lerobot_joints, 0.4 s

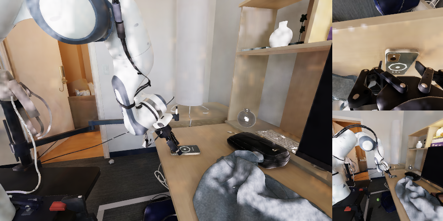R joints 2 49 36 -112 -110 141 118, 549 366 13, 59 1 -81, -2 100 0, 88. Camera 445 -274 418, 6 95 -30, 100 -6 -1
{"j1.pos": 2.1, "j2.pos": 49.0, "j3.pos": 36.1, "j4.pos": -112.1, "j5.pos": -109.5, "j6.pos": 140.6, "j7.pos": 117.6, "grip.pos": 100}

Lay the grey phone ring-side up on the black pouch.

{"j1.pos": 2.2, "j2.pos": 49.3, "j3.pos": 36.0, "j4.pos": -111.9, "j5.pos": -109.5, "j6.pos": 140.7, "j7.pos": 117.6, "grip.pos": 96}
